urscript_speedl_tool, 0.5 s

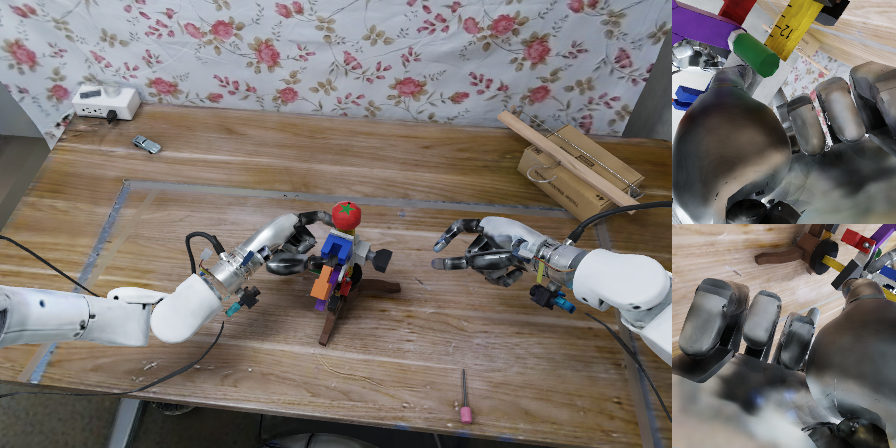R 162 690 452, -94 33 9, -24 -44 -87, 34, tips 30 -137 246, 30 -180 245, 29 -143 144, 51 -138 138, 63 -148 117. L 7 722 493, 96 26 -11, 12 -2 99, 27, tips -43 151 229, -42 189 229, -14 157 133, 6 159 130, 23 168 117. Camera 891, 0 80 60, 100 0 0

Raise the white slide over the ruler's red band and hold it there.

speedl(in_tool([-0.005, 0.019, 0.063, 0.72, -0.08, -1.57]), a=5) # right
rq_move(159) # right
set_thumb([0.000, 0.000, 0.000]) # right
set_index([0.000, 0.000, 0.000]) # right
set_middle([0.000, 0.000, 0.000]) # right
set_ring([0.000, 0.000, 0.000]) # right
set_little([0.000, 0.000, 0.000]) # right
speedl(in_tool([0.000, 0.000, 0.000, 0.00, 0.00, 0.00]), a=5) # left
rq_move(255) # left
set_thumb([0.000, 0.000, 0.000]) # left
set_index([0.000, 0.000, 0.000]) # left
set_middle([0.000, 0.000, 0.000]) # left
set_ring([0.000, 0.000, 0.000]) # left
set_little([0.000, 0.000, 0.000]) # left
